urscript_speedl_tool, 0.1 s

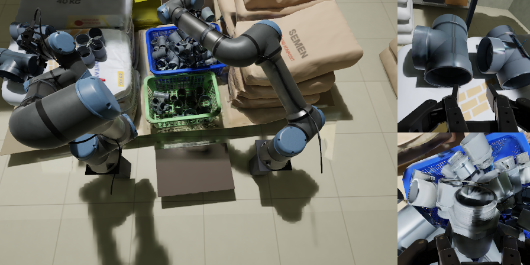R -15 973 1028, 28 96 8, -13 12 -98, 56. L -683 783 670, -73 60 34, 24 -25 94, 42. Camera 1256, 1 93 36, 100 -1 0

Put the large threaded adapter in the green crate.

speedl(in_tool([0.003, 0.047, -0.003, -0.05, -0.09, 0.04]), a=5) # right
rq_move(209) # right
speedl(in_tool([0.000, 0.000, 0.000, 0.00, 0.00, 0.00]), a=5) # left
rq_move(133) # left
